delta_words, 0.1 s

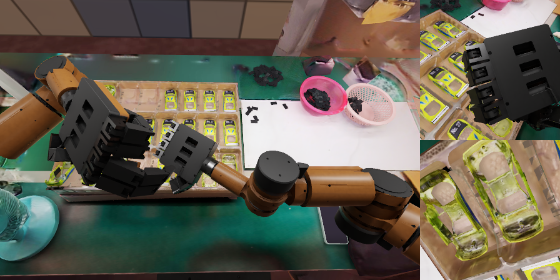R -80 646 211, 11 99 8, 36 4 -93, 4, tips -96 -84 138, -81 -91 135, -50 -97 130, -37 -90 43, -19 -109 34. L -126 419 122, 49 87 2, 85 -47 -24, 67, tips -95 70 152, -115 139 154, -91 159 152, -37 90 43, -19 109 34. Camera 776, 2 91 41, 100 -3 0

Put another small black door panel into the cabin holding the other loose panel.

R down 28 tipaway 0 close 1t500500500i499499500m500500500r500500500l500500500 L right 0 tipaway 0 close 1t501500500i499501500m500500500r500500500l500500500
